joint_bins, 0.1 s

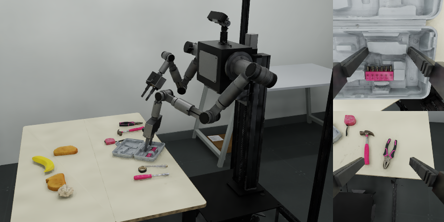R joints 107 -64 -70 -136 38 118 5, 340 -398 183, 61 4 -79, 6 -100 0, 75. L joints -118 -115 144 -67 -5 91 -22, 444 4 25, 18 -14 -97, -61 -79 0, 66. Camera 939 1679 872, -32 -88 -34, -94 34 0

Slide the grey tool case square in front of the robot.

128 128 128 128 128 128 128 210 129 125 128 131 131 128 121 150
